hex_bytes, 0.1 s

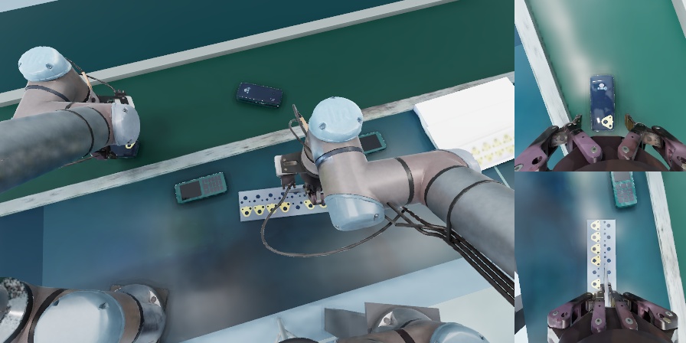R 105 688 246, 0 100 0, -10 0 99, 9. L -418 718 400, 0 100 0, 10 0 100, 88. Camera 748, -3 92 39, 100 3 0

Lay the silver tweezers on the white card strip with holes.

80080C84A800800800FFD8167FD82F8008007D4000
